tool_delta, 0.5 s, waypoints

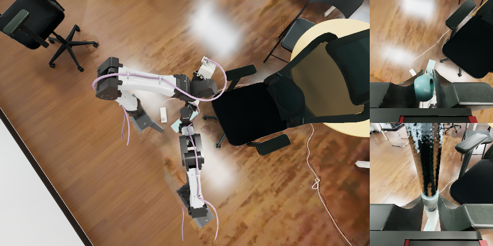R 73 873 320, 41 14 90, 91 6 -42, 26. L 87 671 324, 37 59 72, 87 4 -48, 24. Camera 1743, 1 99 17, 100 -1 0

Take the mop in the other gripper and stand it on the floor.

R501500500500500500474 L507500496500500502476
